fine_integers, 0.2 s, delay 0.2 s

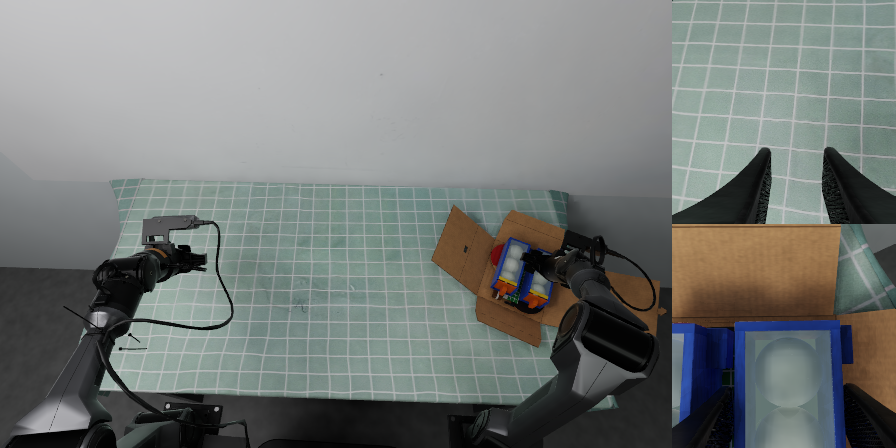R 374 -506 52, 40 -18 -90, -42 -91 0, 59. L 326 336 184, 58 11 -81, 11 -99 -6, 29. Camera -7 -4 911, 50 1 -87, 3 -100 0
37439,-50594,5237,29033,-6338,6692,5914,32588,33621,18436,-28988,-1379,-9373,2871

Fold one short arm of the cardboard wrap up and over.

36697,-50036,8879,29069,-6355,6573,5832,32602,33621,18437,-28986,-1379,-9381,2984
